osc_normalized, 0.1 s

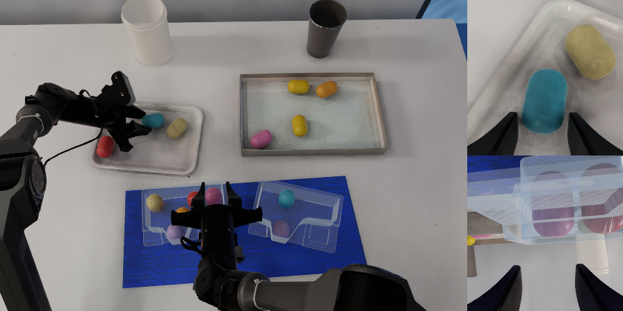R 290 44 89, 89 7 -46, -5 100 5, 40. L 479 219 25, 24 -60 -76, -93 -37 0, 39. Camera 9 1 855, 42 1 -91, 0 -100 -1

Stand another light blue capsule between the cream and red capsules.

[0.049, -0.059, 0.013, 0.189, 0.059, -0.155, 0.21, -0.002, -0.003, 0.022, 0.010, -0.013, -0.004, 0.40]
